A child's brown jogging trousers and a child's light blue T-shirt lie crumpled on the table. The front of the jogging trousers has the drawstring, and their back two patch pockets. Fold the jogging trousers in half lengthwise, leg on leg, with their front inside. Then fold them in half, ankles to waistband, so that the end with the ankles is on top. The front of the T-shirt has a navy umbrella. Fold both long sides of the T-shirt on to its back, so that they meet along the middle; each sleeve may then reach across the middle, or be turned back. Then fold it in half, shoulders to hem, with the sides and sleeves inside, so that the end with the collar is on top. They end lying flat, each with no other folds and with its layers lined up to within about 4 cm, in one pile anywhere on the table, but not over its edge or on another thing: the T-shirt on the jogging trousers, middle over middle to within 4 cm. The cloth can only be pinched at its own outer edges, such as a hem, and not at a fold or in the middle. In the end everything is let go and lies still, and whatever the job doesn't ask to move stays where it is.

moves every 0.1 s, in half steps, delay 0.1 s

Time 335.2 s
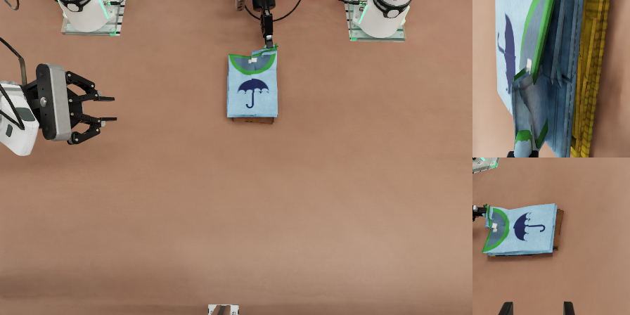C571 R437664335559573535509536407039e372605427 L529742430515545412498589545012e577609467

L497514508
L498510502
L500504498
L501498496
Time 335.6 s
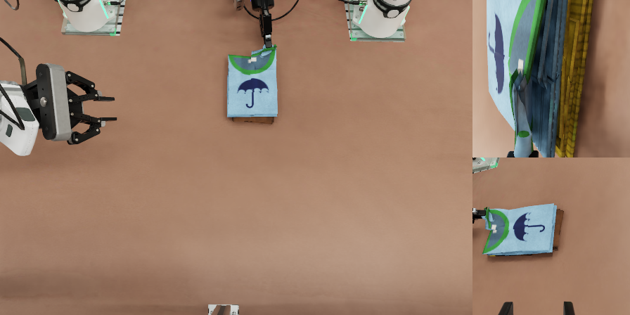C571 R437664335559573535509536407039e372605427 L529744432515546413497589546012e576611467

L501494496
L500494498
L500494500
L500494500
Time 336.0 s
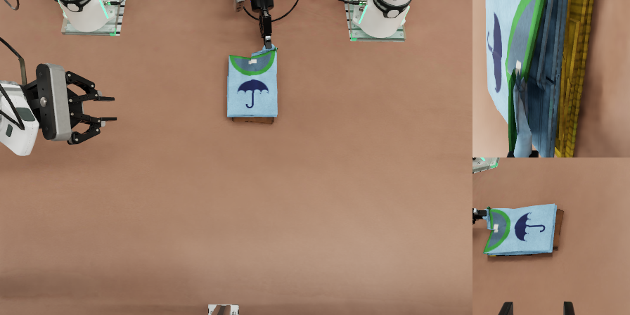C571 R437664335559573535509536407039e372605427 L528745431516546413497589546012e575611467

L500494500
L500494500
L500494500
L500494500
L500494500500500500527
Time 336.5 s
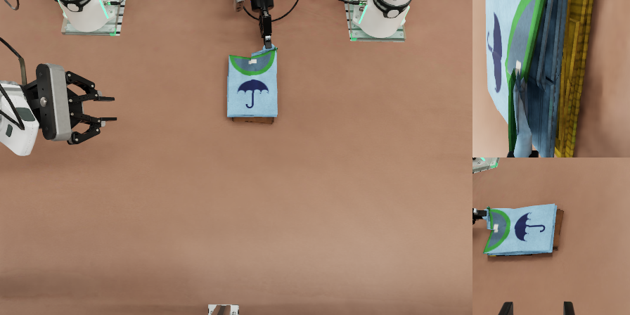C571 R437664335559573535509536407039e372605427 L528745431516546413497589546012e575611467

L502494498500500500527
L502496498500500500527
L502496498500500500518
L504498499500500500505
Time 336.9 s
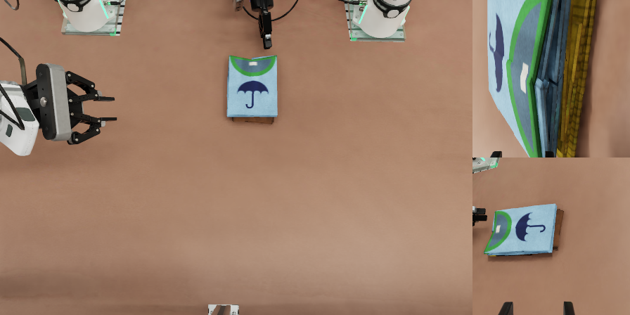C571 R437664335559573535509536407039e372605427 L528744431516546413496589546036e576611467

L504500499
L504500499
L504500499
L504500499
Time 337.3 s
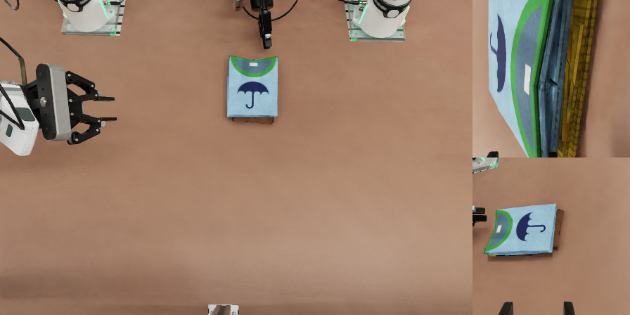C571 R437664335559573535509536407039e372605427 L528744431516546413496589546039e576611467

L504500499
hold
hold
L496486522
